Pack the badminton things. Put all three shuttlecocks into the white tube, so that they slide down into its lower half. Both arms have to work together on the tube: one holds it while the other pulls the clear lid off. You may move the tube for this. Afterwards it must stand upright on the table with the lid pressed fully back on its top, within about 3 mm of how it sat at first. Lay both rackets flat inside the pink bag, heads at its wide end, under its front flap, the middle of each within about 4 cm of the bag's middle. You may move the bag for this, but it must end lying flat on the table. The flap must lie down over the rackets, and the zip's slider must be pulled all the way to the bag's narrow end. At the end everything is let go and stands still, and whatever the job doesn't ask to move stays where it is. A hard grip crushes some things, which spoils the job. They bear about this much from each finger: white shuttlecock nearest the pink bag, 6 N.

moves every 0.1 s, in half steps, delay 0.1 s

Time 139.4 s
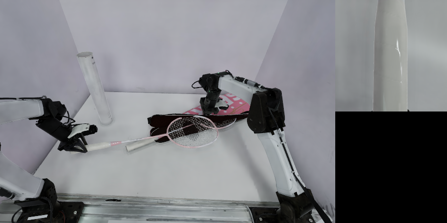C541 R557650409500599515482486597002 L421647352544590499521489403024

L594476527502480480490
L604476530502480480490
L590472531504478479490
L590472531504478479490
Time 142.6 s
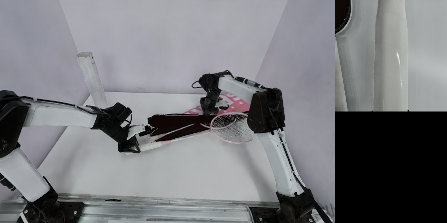C541 R557649409501599514482486597002 L473651353549587500525487404024

L506492499
L504494500
L502494502
L500494502
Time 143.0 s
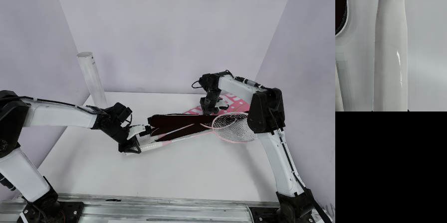C541 R557649409501599514482486597002 L474651353550586500524486404024

L500496502
L500496502
L500496502
hold
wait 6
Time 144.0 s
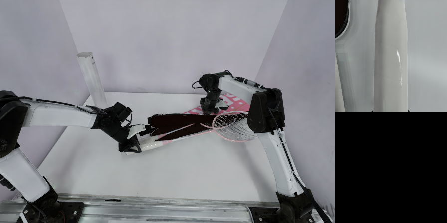C541 R557649409500599514482486597002 L474650353551586500524486404024

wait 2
L500512502499498506490
L500522504497496510490
L502530504495496513490
L500544504492496517490
L498556502488496522490
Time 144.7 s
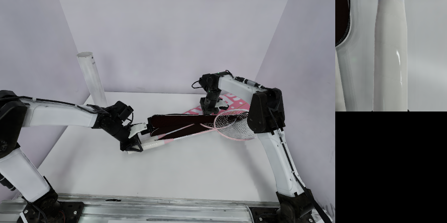C541 R557650409500599514482486597002 L477649354551586501524487404023

L496560500488496522490
L498558498488496522490
L498554496488498520490
L498544500492496515490
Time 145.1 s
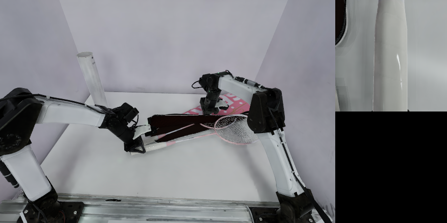C541 R557650409500599514482486597002 L479654355547588498525485404023

L495536505493494513490
L480532504495488511490
L474530505497486510490
L468530506497484510490
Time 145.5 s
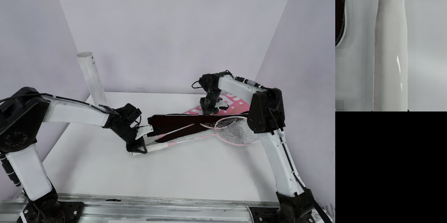C541 R557650409500599514482486597002 L480655355546589498527484405023

L462532505497482508490
L456532503497480508490
L452530504497478508490
L460518521504476503490
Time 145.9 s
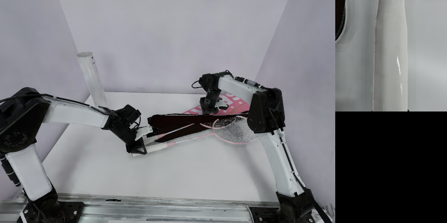C541 R557649409500599515482485597002 L479657354545589498530483406023

L470508536512476497490
L478504533519482494490
R502500498 L483502530523484489490
R502502498 L474506519519484492490
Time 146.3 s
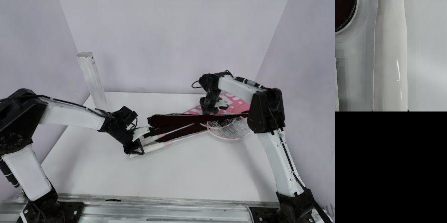C541 R557649409500599515482485597002 L476658356546589503536485408024

R502502498 L469510510513482494490
R504500498 L474506517512480497490
R504500498 L479502525510476499490
R506500497 L482500532510474499490
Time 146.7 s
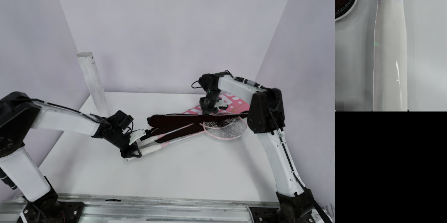C541 R556649409500599515482485597002 L473659353547588506539485409024

R506502497 L482502534510470501490
R506500497 L480502535508468501490
R506502497 L478502537508468501490
R506502497 L480506533506470503490
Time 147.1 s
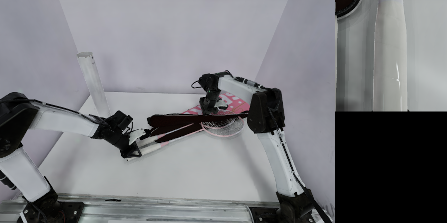C541 R556649409500599515482485597002 L474658354548588507543484411024

R504502498 L480508531507470505490
R504502498 L488510538505472505490
R502502496 L497510545505474507490
R502502496 L504510552505476507490
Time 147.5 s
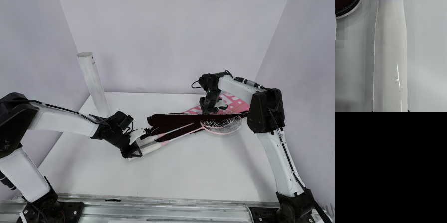C541 R556649410500599516482484597002 L474658354548587508545483413024

R502502496 L513512559505478509490
R500502496 L515514561503480510490
R497502494 L517516558503482510490
R493502493 L515516555501484510490
